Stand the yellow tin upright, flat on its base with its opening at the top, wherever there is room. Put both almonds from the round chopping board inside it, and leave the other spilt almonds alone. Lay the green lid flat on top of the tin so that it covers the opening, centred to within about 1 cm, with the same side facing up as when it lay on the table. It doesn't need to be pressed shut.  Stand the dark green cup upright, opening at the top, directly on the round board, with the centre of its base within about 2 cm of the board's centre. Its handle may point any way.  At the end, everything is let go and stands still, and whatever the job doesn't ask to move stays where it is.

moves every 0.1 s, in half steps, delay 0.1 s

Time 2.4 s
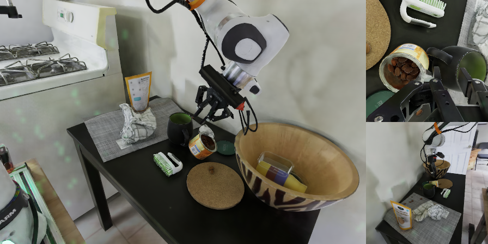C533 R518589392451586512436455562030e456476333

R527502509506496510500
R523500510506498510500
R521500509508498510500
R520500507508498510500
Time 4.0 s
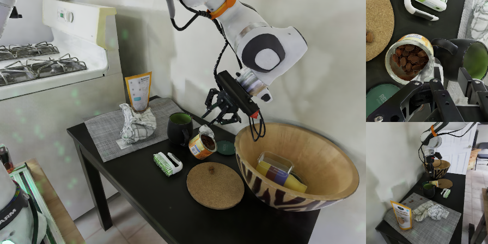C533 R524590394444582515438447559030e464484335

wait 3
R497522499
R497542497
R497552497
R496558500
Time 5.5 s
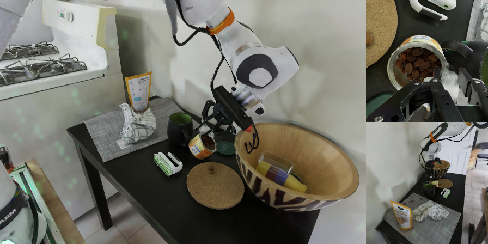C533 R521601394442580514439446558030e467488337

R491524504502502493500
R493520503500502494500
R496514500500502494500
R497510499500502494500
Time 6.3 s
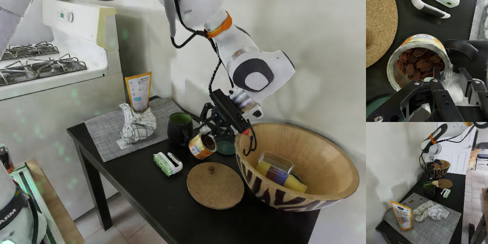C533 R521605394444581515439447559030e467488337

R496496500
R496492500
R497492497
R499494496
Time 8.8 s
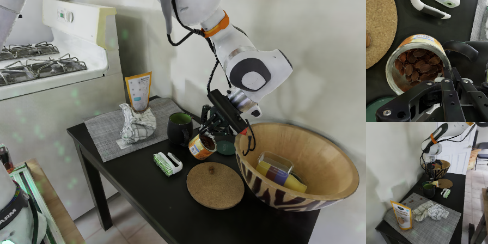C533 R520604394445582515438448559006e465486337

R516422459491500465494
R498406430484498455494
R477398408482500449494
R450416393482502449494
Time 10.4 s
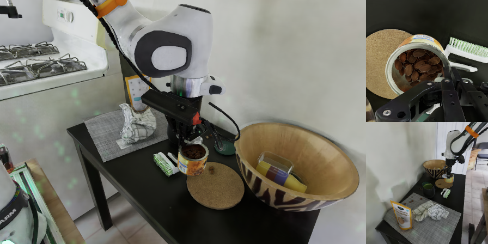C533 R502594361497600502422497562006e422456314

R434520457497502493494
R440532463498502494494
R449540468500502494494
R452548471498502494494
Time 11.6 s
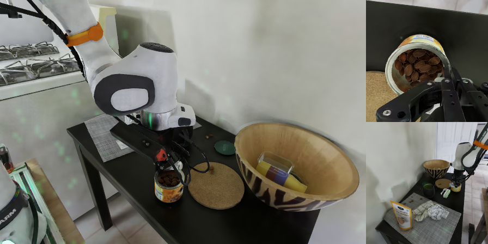C533 R488611352499600501422499563006e424457316

R494518502
R494520502
R493518503
R493514503
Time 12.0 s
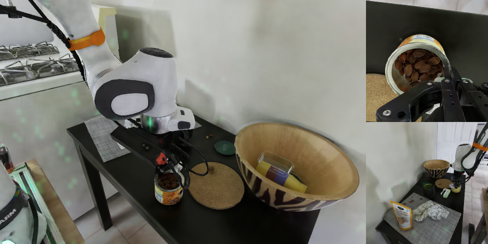C533 R488613352499600501422499562006e426457317

R493508503
R493506503
R493506503
R493506503
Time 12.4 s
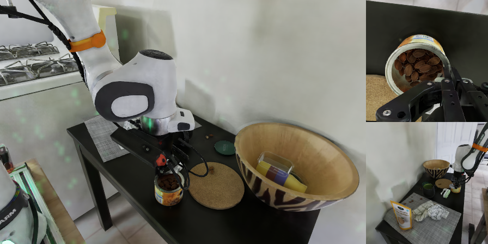C533 R488613352500600501422499563006e427457318

R493506503
R494504502
R494504502
R494504502
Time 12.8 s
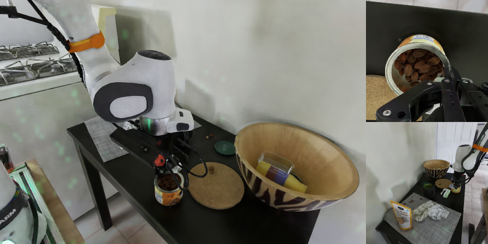C533 R487613352500600501423500564006e427458318

R494504500
R494504500
R496504500
R496504500
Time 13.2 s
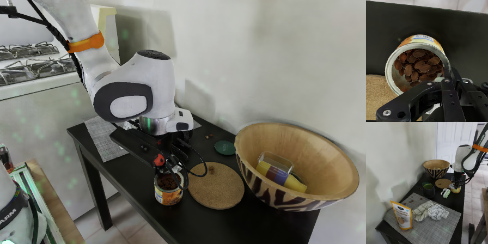C533 R487613353501600501423500563006e427458318

R496504500500498500524
R496504500500498500524
R496504500500498500523
R502498499500500500513
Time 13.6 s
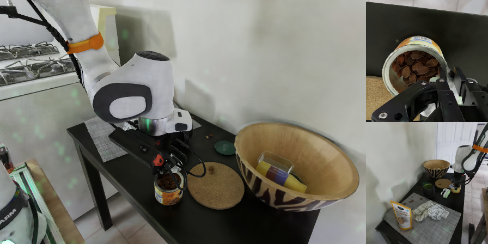C533 R486615353500600500422500562026e427458318

R511470500
R518446502
R553424516513500490500
R583410525521498483500
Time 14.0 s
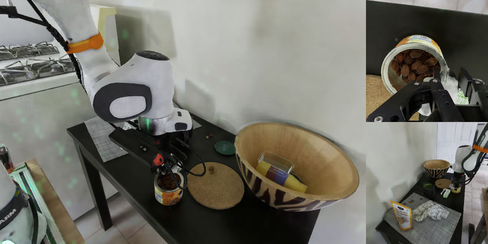C533 R488612354502600502422500563031e426457317

R599428528527498481500
R603454528527496481500
R602482529527494481500
R578498523518494486500
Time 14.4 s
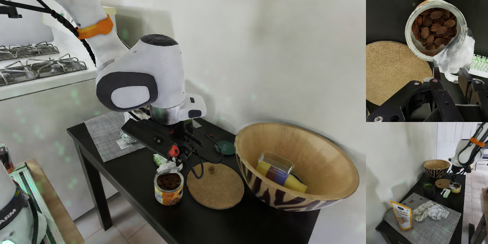C533 R501603359512598515423499563031e425457316

R581516526516494485500
R586524528518494485500
R592528531518494485500
R586528533516492485500
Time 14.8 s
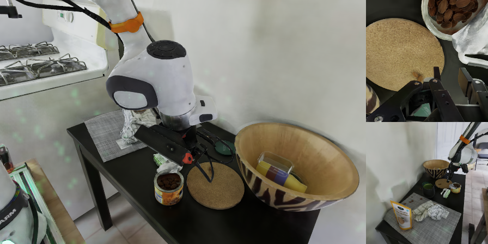C533 R510605361518595524422499563031e431459322

R580526529514492486500
R572522525512494487500
R563516523513494489500
R556510521511494489500
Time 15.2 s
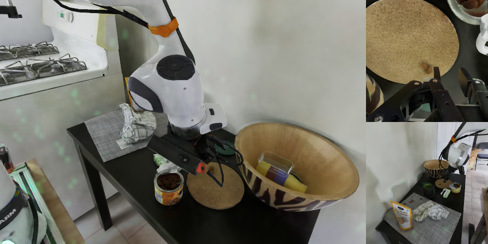C533 R518610364522593529422499562031e439463327

R547506520509496490500
R543502522509496490500
R538500521510496492500
R538498520510494492500
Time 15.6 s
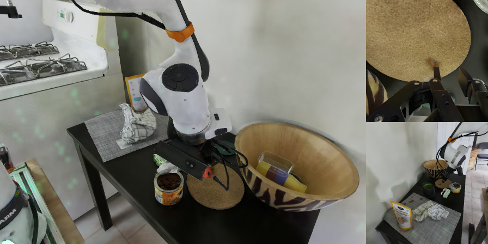C533 R522612365525592532422500562031e443466329

R538498520510494492500
R531494520510496492500
R527492520509496494500
R523490519509496494500
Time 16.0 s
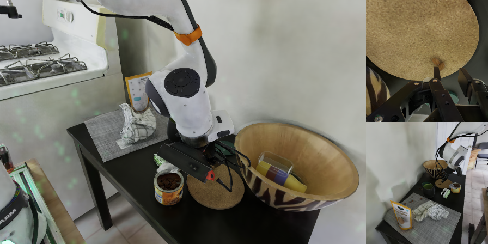C533 R525613365526591532422501562031e445467329

R520488518509494494500
R517486517509494494500
R517486515507496497500
R516488513507496497500
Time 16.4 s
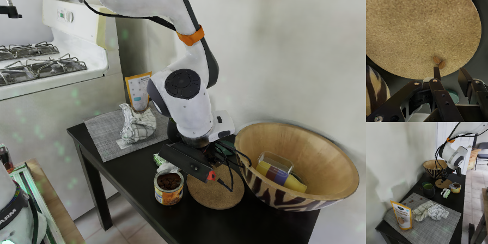C533 R526613366527590534421500561031e446467329

R510490509506496498500
R504494505
R499498503
R496498501
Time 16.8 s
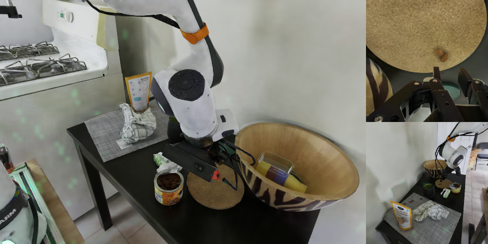C533 R527612367527589536420500560031e446467329

R496500501
R496500500
hold
hold
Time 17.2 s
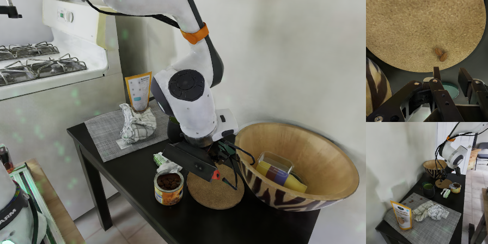C533 R527612368527589537420500560031e446467329

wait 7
R504518505
R509532512
R513542516
R520548522
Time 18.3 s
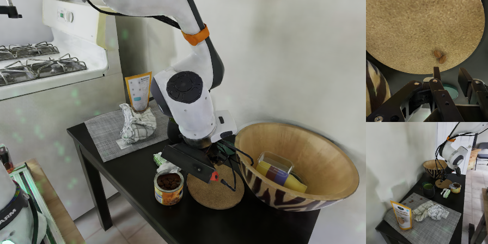C533 R526613368527589537420500560031e447468330

R524548523
R524544523
R523538521
R522532517
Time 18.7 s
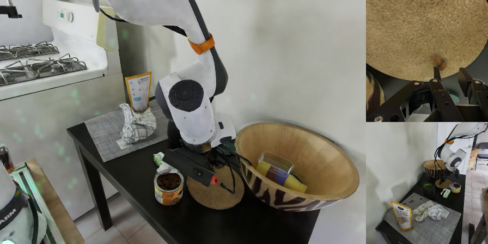C533 R528619370527589537420499560031e451471332

R521528515
R521528515
R520528514
R518524512
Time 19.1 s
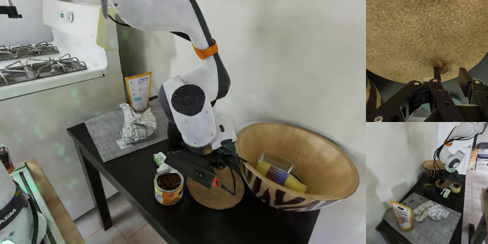C533 R529621371527589537420499560031e453473333

R516520509
R514514508
R513514506
R511512506
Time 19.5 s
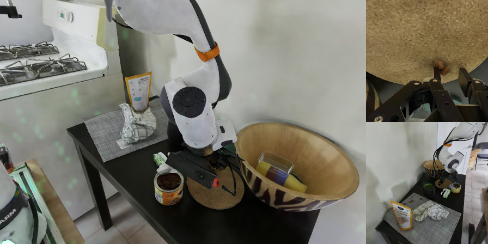C533 R529622372527589537420499560031e454474334

R510512505
R507508502
R506504500
R503504497
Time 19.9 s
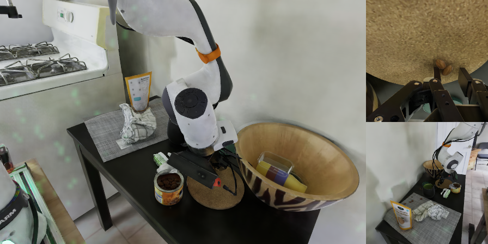C533 R530623373527589537420500560031e455475335

R500504496
R499504496
R499504496
R499504496
R499504496
R499504496498500501470
R499504496498500501470
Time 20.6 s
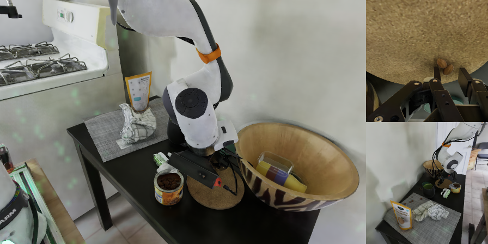C533 R531623373527589537420500560027e455476335

R499504496498500501473
R499504492498502501483
R499504492498502501489
R499504492498502501489
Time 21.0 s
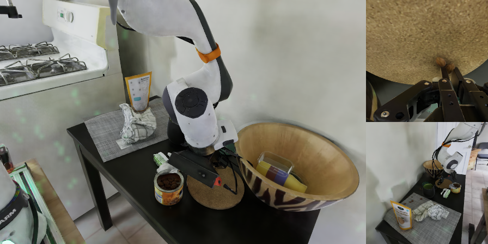C533 R531623373527589537420500560012e455475335

R499504492498502501489
R499504492
R499504492
R499504492
R499504492
R499504492
R499504492
R499504492
R499504492
R499504492
R499504492
R499504492
R499504492
R499504492
R499504492
R486484486
R474464482
R436440469500498500490
R400416460
R384406457504494499490
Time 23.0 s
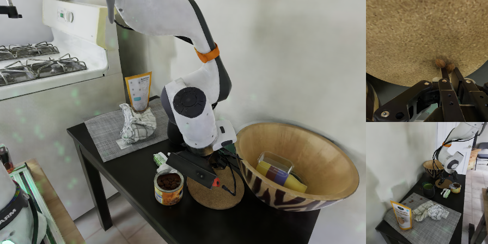C533 R527622370526590536420500560012e452473333

R383400460505494496490
R384404462507494495490
R408422474507494495490
R414428467507494495490
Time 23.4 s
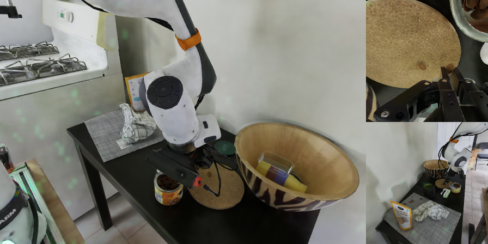C533 R513614363526590535419500559012e441465328

R419432459507492495490
R418430449507492495490
R432436458509492494490
R436452452509492494490
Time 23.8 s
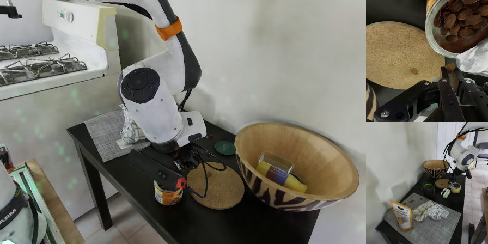C533 R504609356526590535419501558012e432460322

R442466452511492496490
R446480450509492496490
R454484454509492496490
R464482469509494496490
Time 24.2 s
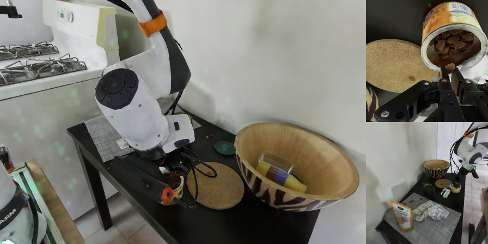C533 R498608348526590537418500557010e426457317

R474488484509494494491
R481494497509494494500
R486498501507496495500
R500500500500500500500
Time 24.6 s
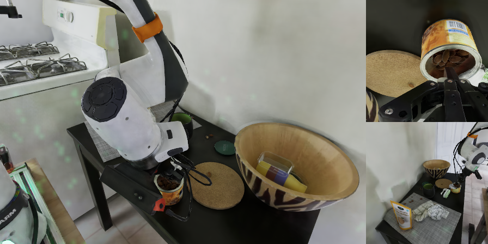C533 R495609346526589538417500556001e425457316

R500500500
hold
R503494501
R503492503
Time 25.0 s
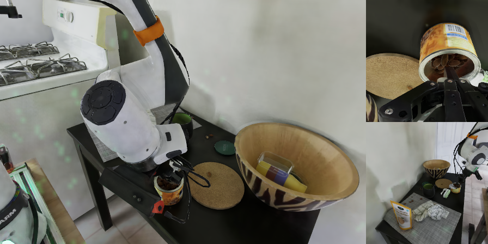C533 R495610346525589537417500556001e426457316

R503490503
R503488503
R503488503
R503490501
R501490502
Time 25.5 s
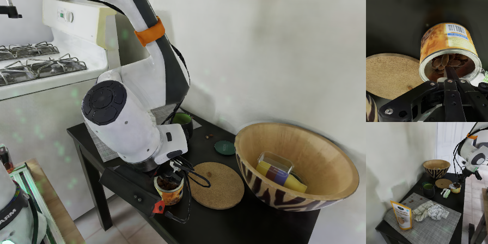C533 R495610346525589537417500556001e426457316

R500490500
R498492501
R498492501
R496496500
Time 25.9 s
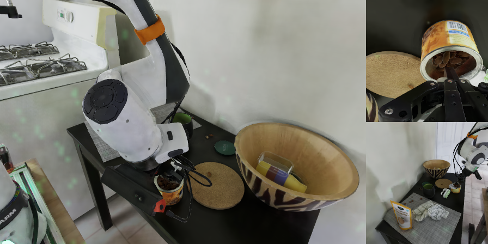C533 R496609346525589538417500556001e426457316

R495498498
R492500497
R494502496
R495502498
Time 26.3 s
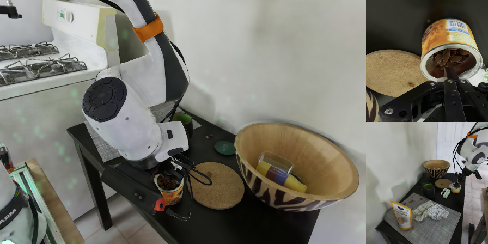C533 R496609346526589538417500556001e425457316

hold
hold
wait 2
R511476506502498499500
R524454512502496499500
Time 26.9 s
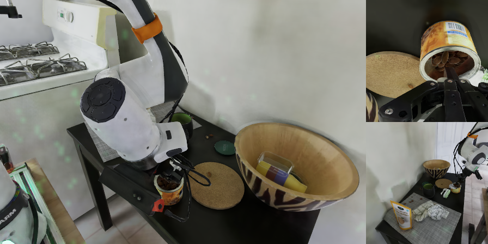C533 R496609346525589537417500556001e424457315

R548452524502494499534
R567458534501492497534
R578472540501492497531
R562488532502494499522
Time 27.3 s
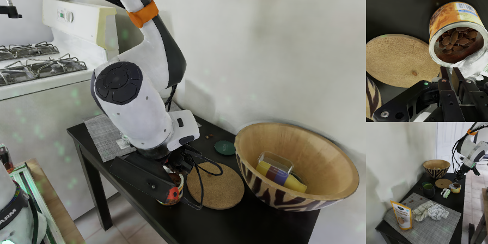C533 R503601349525589538414501552022e422456314

R567514534503494501512
R570534535501492504500
R577546537502492506500
R573550534500492506500
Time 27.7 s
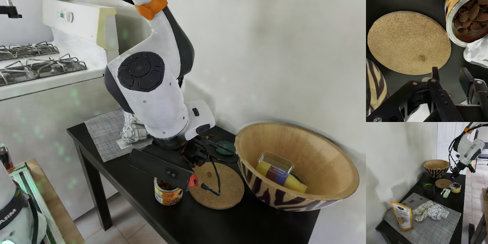C533 R511600354525588539413503549034e426457316

R567552529502492506500
R557550525502494506500
R549546522502494506500
R543540517501494504500
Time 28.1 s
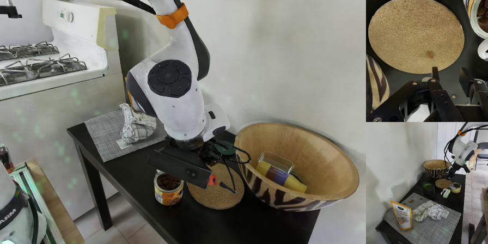C533 R517604357523589539412502547034e434460320

R537534513503494503500
R533532513503496503500
R530530512503494503500
R530528510503494501500
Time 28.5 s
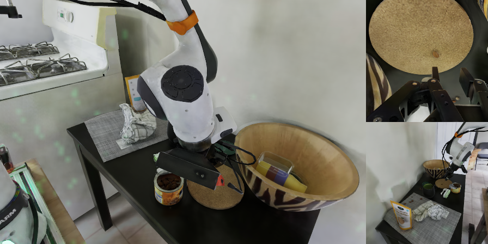C533 R521606359522589540411502546034e438462322

R530528510503494501500
R524526508503494501500
R519524505503494501500
R516522502503494501500
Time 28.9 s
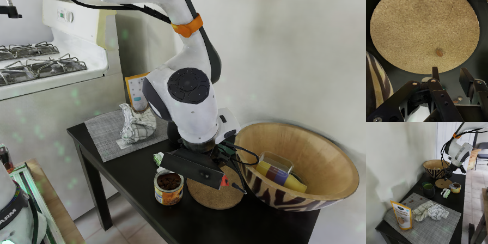C533 R524608360522589540411501546034e440463323

R513520501503494501500
R511518502503494501500
R511518502503494501500
R511516500
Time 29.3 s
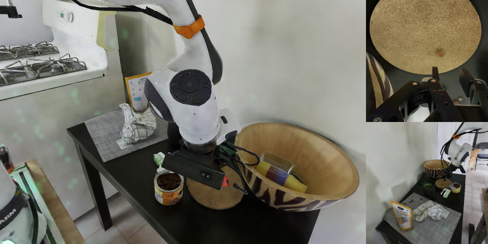C533 R524608360522589540411501545034e441463323

R508514499
R504508500
hold
R499498503
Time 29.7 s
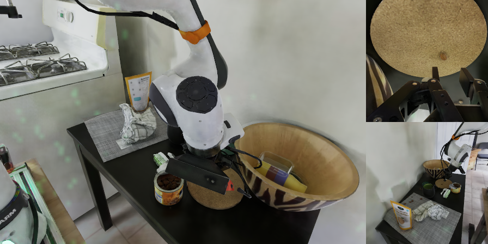C533 R525611360520589541410500544034e444465324

R499494503
R498494501
R496494501
R496496501
R496496501
R496496501
R496496501
R496496501
R496496501
R496496501
R496496501
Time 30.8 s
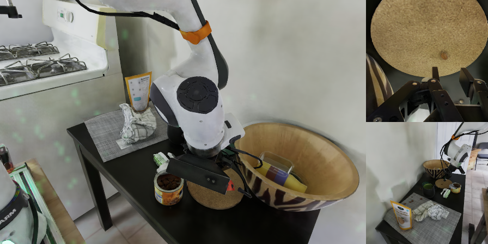C533 R526610360521589541410500544034e444465324

R496498500
R495500498
R495500498
R497500497
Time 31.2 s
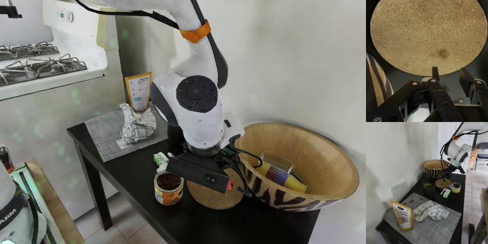C533 R525610360521589541410500544034e444465324

hold
hold
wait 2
R505522507502496499500
R509540512504494499500
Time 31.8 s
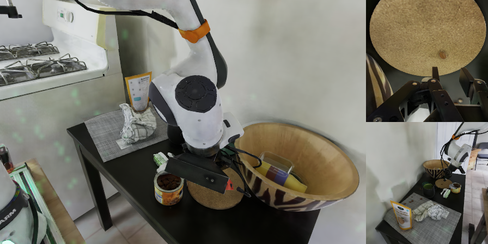C533 R525610360521589541410500544034e444465324

R510552515504492499500
R517558517504492499500
R522558517502494499500
R524552518502494499500
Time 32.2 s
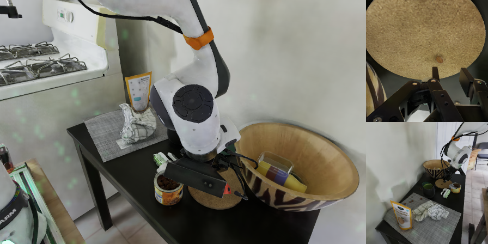C533 R524615361520588544409500541034e447467325

R526546518
R524540517
R524536517
R521536515
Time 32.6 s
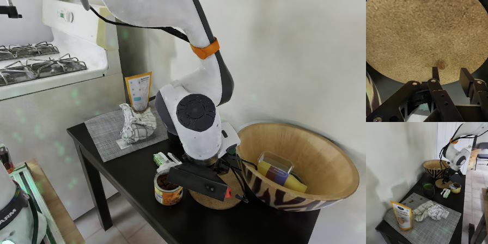C533 R525619363520588544408500540034e450469327

R521536515
R520532512
R517526511
R516522509
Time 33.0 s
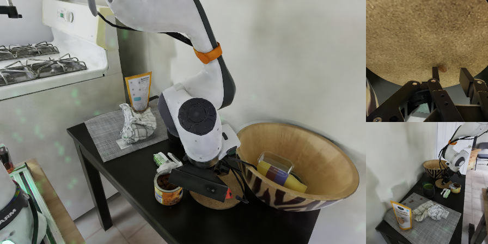C533 R526621364519588544408500540034e452471328

R516518507
R516516507
R513516506
R512516504
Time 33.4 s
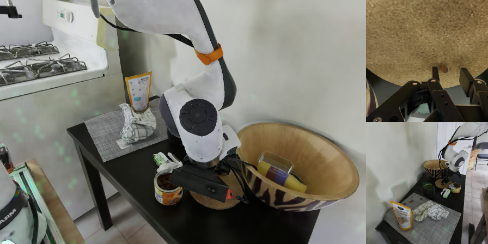C533 R527621365520587544408500540034e453472329

R509514501
R506508500
R504502499
R500502500
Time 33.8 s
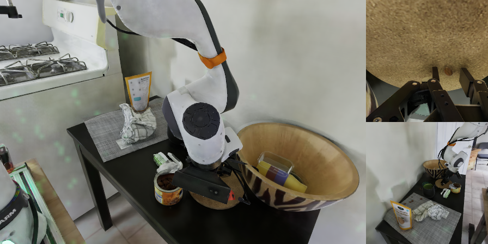C533 R528623365520587545408500539034e455473329

hold
hold
R496502501500500500466
R496502501500500500466
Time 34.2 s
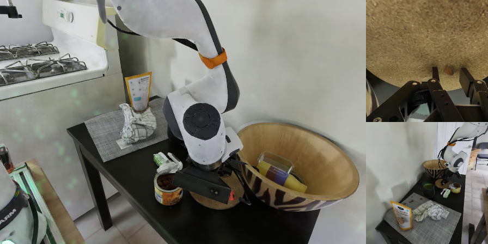C533 R528623365520587545408500540031e455473329

R498502501500500500469
R499502496500500500479
R500502494500500500489
R500502494498500501490
